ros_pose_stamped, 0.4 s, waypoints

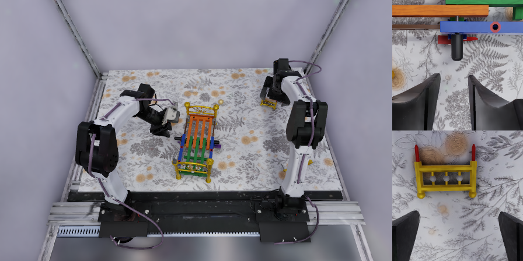R 505 -347 67, 42 -22 -88, -40 -92 3, 84. L 312 140 106, -9 -70 -71, -99 14 -1, 31. Camera -180 10 949, 51 2 -86, 0 -100 -2
right_pose: {position: {x: 0.5047, y: -0.3467, z: 0.0666}, orientation: {x: 0.950, y: -0.195, z: 0.235, w: 0.066}}
right_gripper: {position: 0.0841}
left_pose: {position: {x: 0.3124, y: 0.1405, z: 0.1064}, orientation: {x: 0.606, y: -0.698, z: 0.254, w: 0.284}}
left_gripper: {position: 0.0313}

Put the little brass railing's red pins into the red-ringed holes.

right_pose: {position: {x: 0.5093, y: -0.3366, z: 0.0681}, orientation: {x: 0.951, y: -0.187, z: 0.241, w: 0.044}}
right_gripper: {position: 0.0851}
left_pose: {position: {x: 0.3125, y: 0.1409, z: 0.1061}, orientation: {x: 0.607, y: -0.699, z: 0.253, w: 0.282}}
left_gripper: {position: 0.0318}
